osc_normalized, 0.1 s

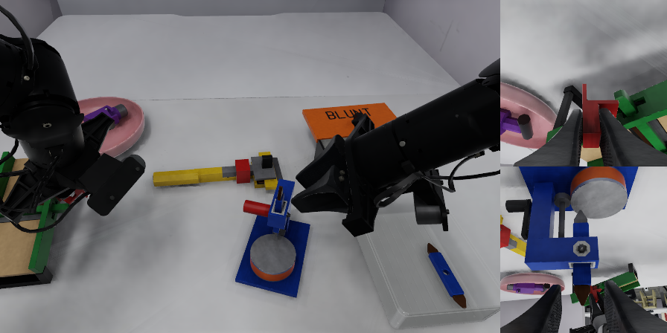R 269 -97 140, 22 68 -70, -95 31 0, 31. L 343 216 90, 40 30 -87, -83 51 -20, 12. Camera -2 -16 427, 74 -4 -67, -5 -100 0

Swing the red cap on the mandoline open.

[0.000, 0.000, 0.000, 0.000, 0.000, 0.000, 0.37, 0.012, 0.007, 0.001, -0.029, -0.003, 0.111, 0.89]
